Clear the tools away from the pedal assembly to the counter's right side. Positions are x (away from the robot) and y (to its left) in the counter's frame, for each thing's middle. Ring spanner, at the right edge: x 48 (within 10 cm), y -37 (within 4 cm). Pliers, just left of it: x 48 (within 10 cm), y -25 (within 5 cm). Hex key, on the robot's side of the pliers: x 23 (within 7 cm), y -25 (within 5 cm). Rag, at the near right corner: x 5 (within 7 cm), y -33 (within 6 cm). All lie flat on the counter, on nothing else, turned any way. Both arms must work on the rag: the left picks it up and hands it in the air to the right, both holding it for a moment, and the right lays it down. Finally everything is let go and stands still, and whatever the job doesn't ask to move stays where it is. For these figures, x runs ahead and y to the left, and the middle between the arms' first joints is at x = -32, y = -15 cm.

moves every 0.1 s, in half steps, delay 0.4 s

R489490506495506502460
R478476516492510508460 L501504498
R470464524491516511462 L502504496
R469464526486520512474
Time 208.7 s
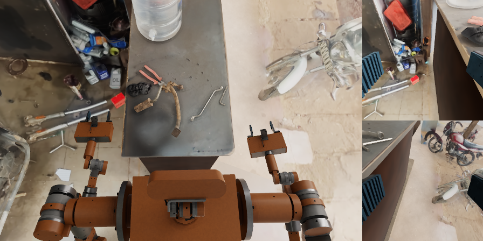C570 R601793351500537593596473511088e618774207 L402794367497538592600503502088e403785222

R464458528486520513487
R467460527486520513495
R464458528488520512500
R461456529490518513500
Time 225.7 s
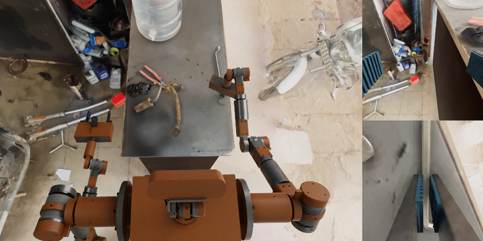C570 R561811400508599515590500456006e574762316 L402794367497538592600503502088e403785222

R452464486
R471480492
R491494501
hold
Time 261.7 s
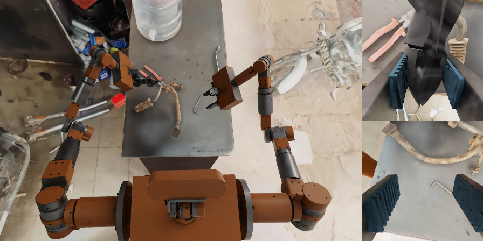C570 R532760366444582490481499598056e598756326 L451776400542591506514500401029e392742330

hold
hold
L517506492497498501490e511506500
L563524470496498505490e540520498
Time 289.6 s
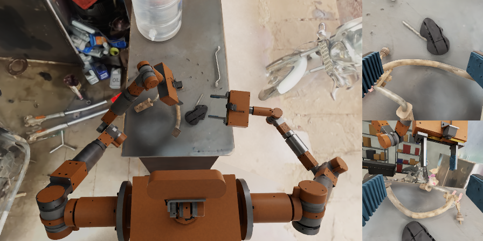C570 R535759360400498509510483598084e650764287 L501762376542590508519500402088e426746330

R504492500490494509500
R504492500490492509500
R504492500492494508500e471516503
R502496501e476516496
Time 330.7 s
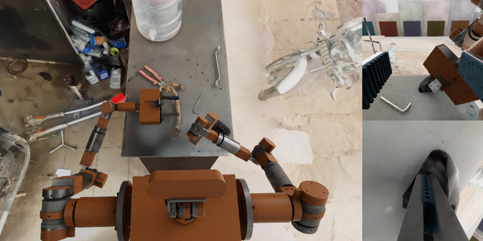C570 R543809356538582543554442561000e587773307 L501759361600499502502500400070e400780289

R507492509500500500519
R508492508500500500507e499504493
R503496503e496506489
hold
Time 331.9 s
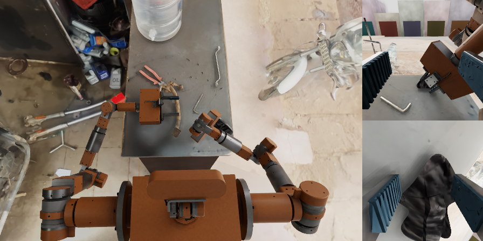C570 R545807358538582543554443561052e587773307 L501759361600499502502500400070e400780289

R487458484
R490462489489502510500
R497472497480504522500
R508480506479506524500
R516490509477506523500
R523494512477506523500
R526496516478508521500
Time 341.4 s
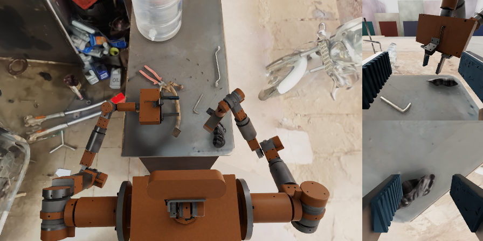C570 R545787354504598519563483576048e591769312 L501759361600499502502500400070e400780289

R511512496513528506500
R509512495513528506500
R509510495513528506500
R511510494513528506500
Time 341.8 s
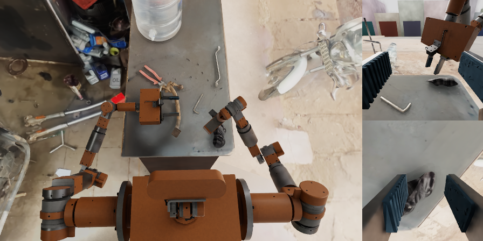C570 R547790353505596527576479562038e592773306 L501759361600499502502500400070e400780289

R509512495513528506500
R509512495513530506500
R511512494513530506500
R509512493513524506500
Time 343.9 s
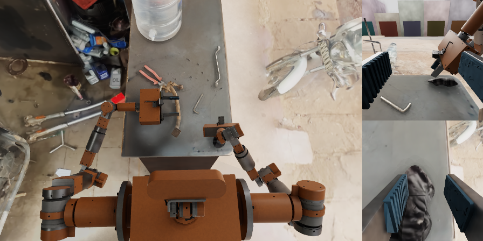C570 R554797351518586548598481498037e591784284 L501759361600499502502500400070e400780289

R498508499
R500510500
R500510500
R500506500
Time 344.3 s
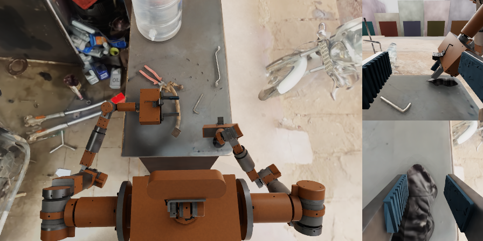C570 R554799351518586548598481498037e591785283 L501759361600499502502500400070e400780289

R500506500
R500508500
R505508498
R509504499
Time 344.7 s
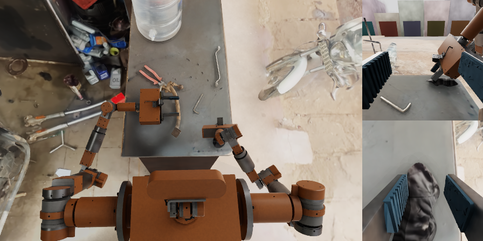C570 R553800351518586548598481498037e591785282 L501759361600499502502500400070e400780289

R506502501
R506502501
R509502499
R507502499
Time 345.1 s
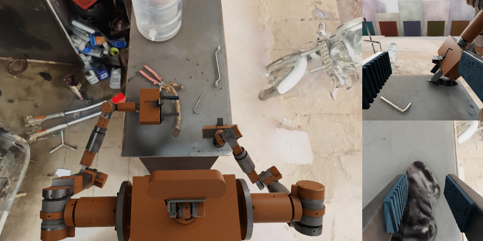C570 R554802351518586547598481498037e592785281 L501759361600499502502500400070e400780289

hold
hold
hold
hold
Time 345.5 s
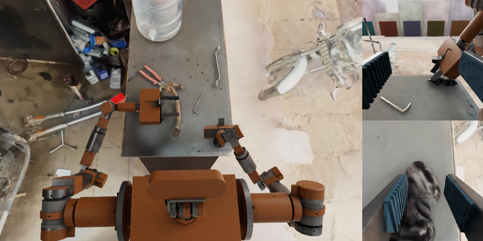C570 R556803351518586547598481498037e593785280 L501759361600499502502500400070e400780289

hold
R500502500
R502504501
R500504500
R500504500
R500504500
hold
R500504500
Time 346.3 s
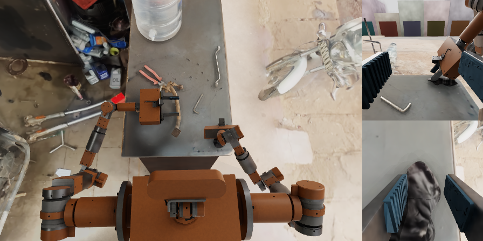C570 R556803351518586548598481498037e594786280 L501759361600499502502500400070e400780289

hold
hold
hold
hold
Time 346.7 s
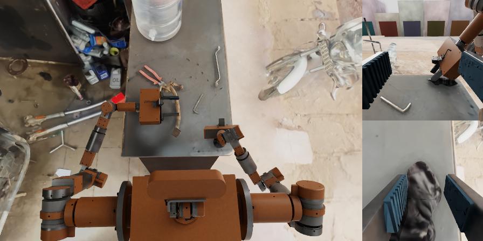C570 R556803351518586548598481498037e594786279 L501759361600499502502500400070e400780289

R503502499
R504502500
R507502499
R509502499
R509502499
R507500499
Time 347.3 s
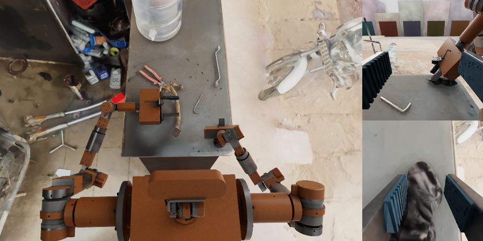C570 R556804351518586548598481498037e595786279 L501759361600499502502500400070e400780289

hold
hold
hold
hold
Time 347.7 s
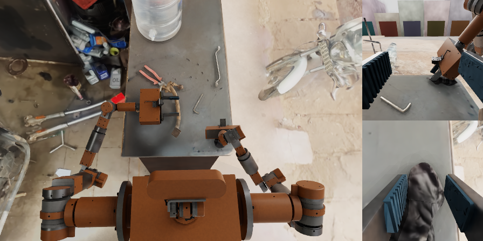C570 R558804351518586548598481498037e596786278 L501759361600499502502500400070e400780289

R504502500
R508502501
R511502500
R511502500
R506500501
R507500499
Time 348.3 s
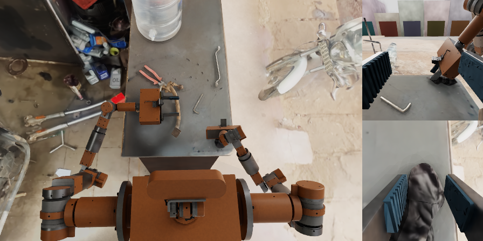C570 R558804351518586548598481498037e597786278 L501759361600499502502500400070e400780289

R509502499
R506502501
hold
hold
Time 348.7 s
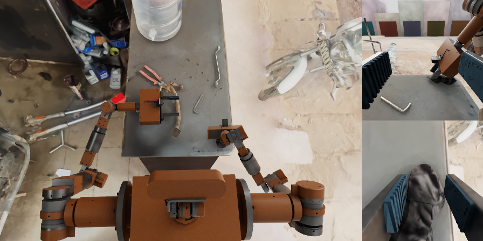C570 R560805351518586548598481498037e598786278 L501759361600499502502500400070e400780289

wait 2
R503494499
R504490500
R506486501
R506482501
R506478502
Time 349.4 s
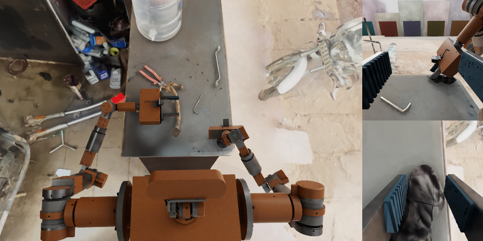C570 R561805351518586548598481498037e599786278 L501759361600499502502500400070e400780289

R504476502
R502486501
hold
hold
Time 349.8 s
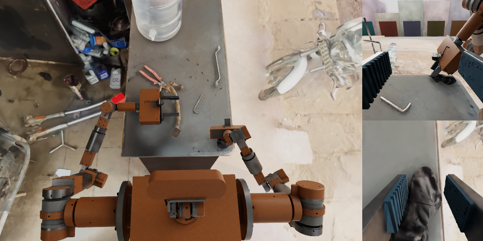C570 R563802350518586547598481498037e599786279 L501759361600499502502500400070e400780289

hold
R503500497
R505500493
R506498492
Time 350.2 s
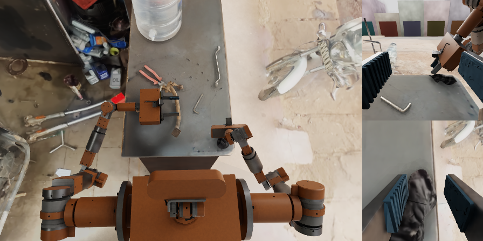C570 R563800350518586547598481498037e599785280 L501759361600499502502500400070e400780289

R506498492
R505500493
R505502493
R506502492
R506504492
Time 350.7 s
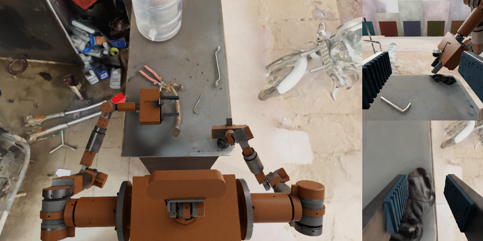C570 R564799349518586548598481498037e600785280 L501759361600499502502500400070e400780289

R506504492
R504506495
R501510498
R500510500
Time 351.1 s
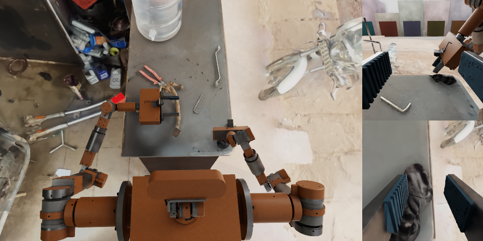C570 R565799348518586548598481498037e601786279 L501759361600499502502500400070e400780289

R500508500
R503510499
R503510499
R504510500
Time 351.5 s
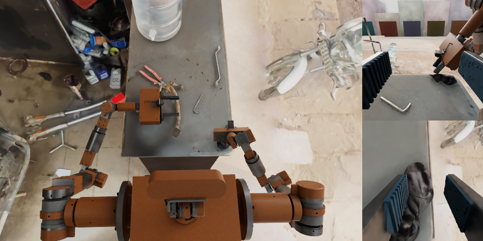C570 R566800347518586548598481498037e602786277 L501759361600499502502500400070e400780289

R504510500
R505508498
R503508497
R503508499
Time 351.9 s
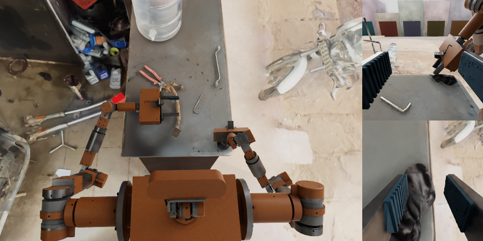C570 R566802347518586548598481498037e602786276 L501759361600499502502500400070e400780289

R500500500
R500500500
hold
hold
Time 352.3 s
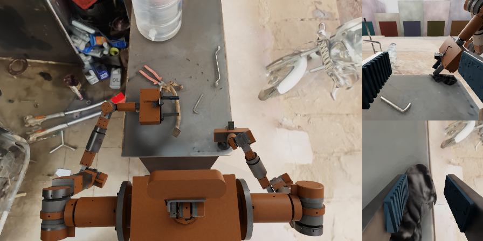C570 R567803347517586548598481498037e604787274 L501759361600499502502500400070e400780289

hold
hold
hold
R500502500
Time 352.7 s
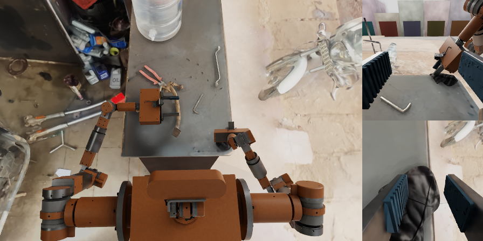C570 R567804347518586548598481497037e604787274 L501759361600499502502500400070e400780289

R500504500
R495502502
R492502503
R492502503
R493500501
R492500503
R489500504
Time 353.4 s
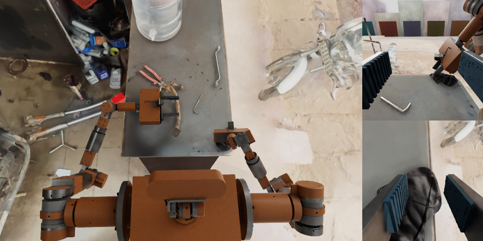C570 R566805347518586547598481498037e604787274 L501759361600499502502500400070e400780289

R489500504
R493500501
R493500501
R489500504
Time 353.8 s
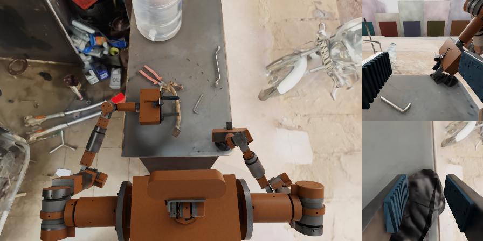C570 R565805348518586547598481498037e602787275 L501759361600499502502500400070e400780289

R489500504
R492500503
R493500501
R490500502
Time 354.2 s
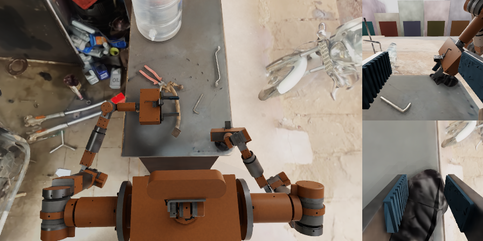C570 R563805348518586547598481498037e601787275 L501759361600499502502500400070e400780289

R489500504
R492500503
R493500501
R490500502
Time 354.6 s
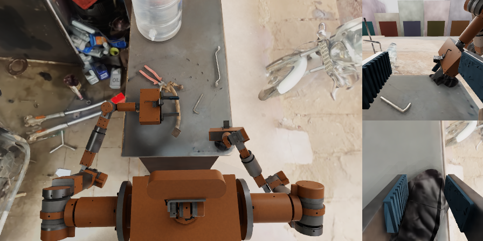C570 R561805349518586547598481498037e599786276 L501759361600499502502500400070e400780289

R489500504
R492500503
R492500503
R492500503
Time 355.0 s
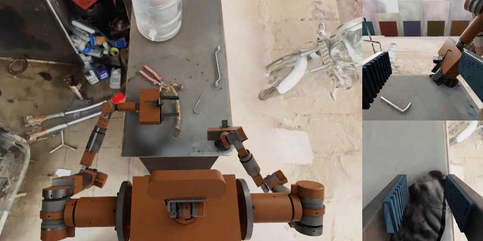C570 R559805349518586547598481498037e597786277 L501759361600499502502500400070e400780289

R490500502
R492500503
hold
hold
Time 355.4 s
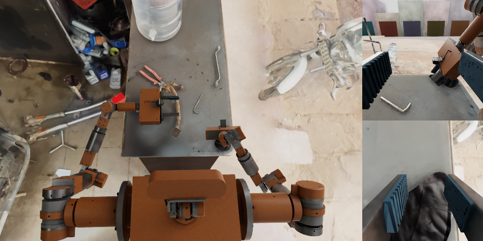C570 R558805350518586547598481498037e596786278 L501759361600499502502500400070e400780289

hold
hold
hold
hold
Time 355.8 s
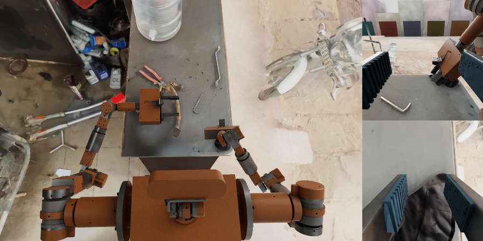C570 R556805350518586547598481498037e595786278 L501759361600499502502500400070e400780289

hold
hold
hold
R501470498 L500500500500500500460
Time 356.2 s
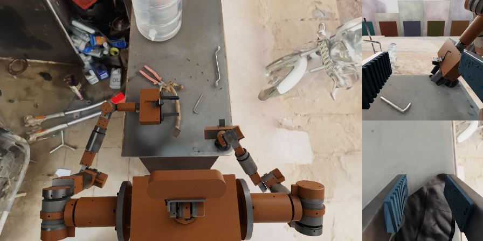C570 R556805351518586547598481498037e595786279 L501759361600499502502500400070e400780289

R501442498 L500500500500500500460
R509432504500500504500 L500500500500500500460
R519434502499500506500 L500500500500500500460
R523434501497500507500 L500500500500500500465
R514458502 L500500500500500500478
R523464503498500506500 L500500500500500500490
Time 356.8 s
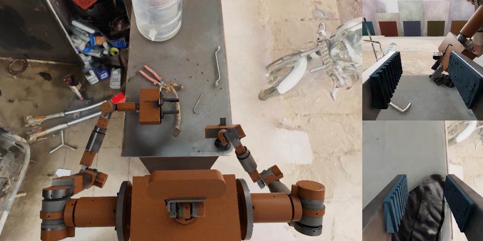C570 R557797350518587546598481498037e593784283 L501759361600499502502500400041e400780289

R538456497492500508500
R546446500494502508500
R530466502498502506500
R530468502497502507500e501486522
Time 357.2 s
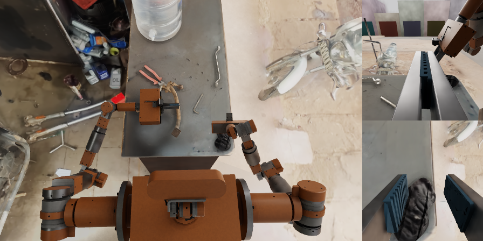C570 R561786350514589544599486498037e592781292 L501759361600499502502500400000e400780289

R541458496493500510500
R542456499494500508500
R532466501498500506500
R525472502498502504500
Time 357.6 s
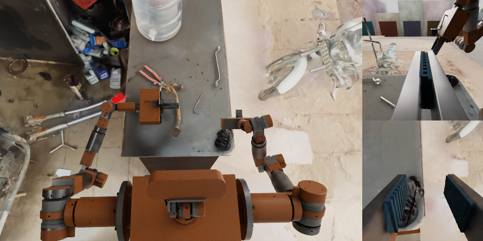C570 R569777349509591540600491498037e594777299 L501759361600499502502500400000e400780289

R524476500497502503500
R520480500
R515484500499500502500
R513486501
